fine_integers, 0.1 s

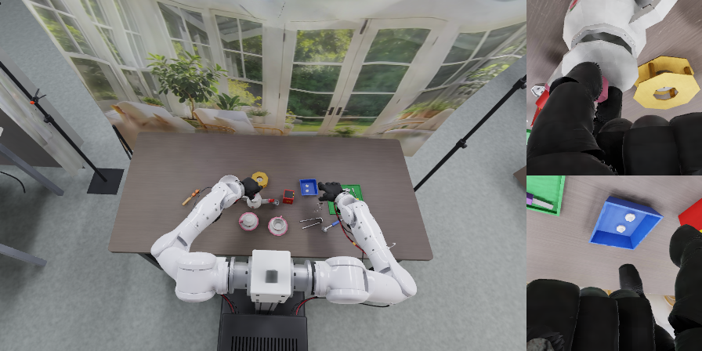R 469 -261 131, 7 64 -76, -99 10 0, 38, tips 4 -117 198, 9 -170 195, -3 -123 118, 10 -123 107, 24 -121 99. L 469 64 98, -22 -38 -90, 95 -28 -11, 9, tips -14 129 193, -16 148 189, -28 122 116, -12 121 111, 6 120 103. Camera -155 36 1408, 49 -1 -87, 2 -100 2
46914,-26137,13147,-17122,18911,6224,3826,406,-11661,19845,924,-17014,19453,-256,-12300,11849,998,-12337,10745,2356,-12051,9924,46911,6433,9804,23021,17591,-6170,948,-1380,12891,19309,-1555,14795,18912,-2751,12239,11644,-1187,12063,11131,612,11959,10339

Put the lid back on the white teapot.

46919,-26142,13154,-17130,18910,6231,4000,445,-11667,19837,948,-16975,19436,-256,-12300,11848,998,-12338,10745,2356,-12052,9924,47110,6514,9136,22989,17604,-6142,0,-1389,12921,19295,-1554,14801,18917,-2752,12239,11644,-1187,12064,11131,615,11956,10344
